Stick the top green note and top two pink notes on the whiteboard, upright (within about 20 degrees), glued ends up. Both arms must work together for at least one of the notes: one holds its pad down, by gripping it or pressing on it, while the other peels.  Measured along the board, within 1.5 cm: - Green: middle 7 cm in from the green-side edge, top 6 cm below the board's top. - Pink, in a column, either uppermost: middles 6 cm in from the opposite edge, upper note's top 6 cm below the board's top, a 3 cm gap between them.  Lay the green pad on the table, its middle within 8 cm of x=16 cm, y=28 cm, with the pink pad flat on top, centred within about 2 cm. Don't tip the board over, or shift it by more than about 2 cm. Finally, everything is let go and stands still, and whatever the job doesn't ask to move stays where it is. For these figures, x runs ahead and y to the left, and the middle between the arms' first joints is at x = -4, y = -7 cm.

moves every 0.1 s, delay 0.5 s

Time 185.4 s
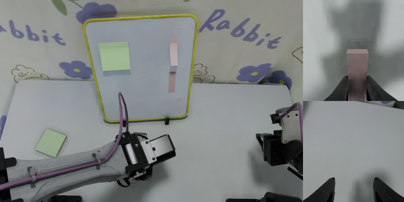C567 R577647286491581558599499516043 L484674266496600498600504493019

L470493512502510498500
L461494512502509498500
L470493509502509498500
L470493509501510499500
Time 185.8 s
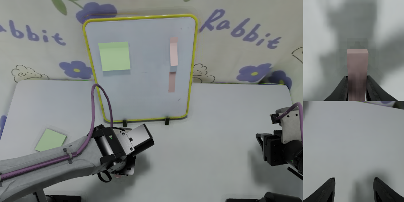C567 R577647286491581558599499516043 L472673269497600498599503489019

L467494510501511499500
L459495512501510500500
L468495507501510500500
L469494507501512499500
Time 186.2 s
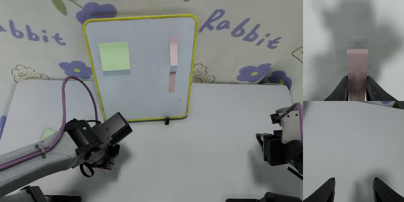C567 R577647286491581558599499516043 L461673273499600499599501486019

L467495509501512499500
L459495511502511500500
L469495508502511500500
L469495508502513500500
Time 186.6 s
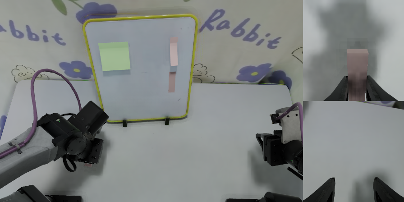C567 R577647286491581558599499516043 L450672277499600499599501484019

L466495510502513500500
L459495512502512500500
L471495509502512500500
L474497511502513500500
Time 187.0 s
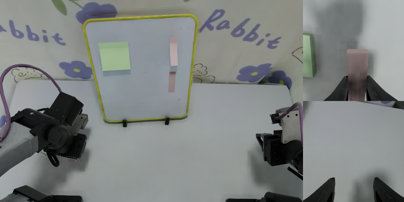C567 R577647286491581558599499516043 L436672281500600499598500480019

L475498513502512501500
L473499515503510501500
L480502517505509501500
L487505518506508501500
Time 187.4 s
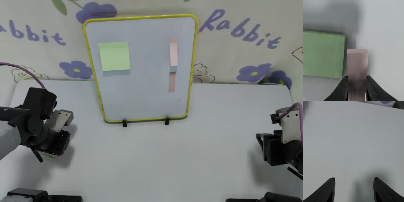C567 R577647286491581558599499516043 L426672283500600498597500477019

L491507516505507501500
L493507513505505501500
L494505510504504501500
L496505508504503501500
